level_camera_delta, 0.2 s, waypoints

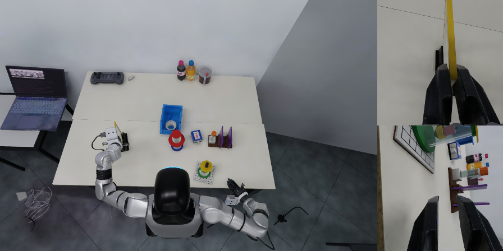R 234 1068 254, -52 28 80, 7 -93 37, 19. L -344 978 452, -21 63 74, 96 1 27, 5. Camera 1129, 2 88 48, 100 -2 0

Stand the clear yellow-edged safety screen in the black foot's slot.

R500500500500500500501 L502515500499501501495
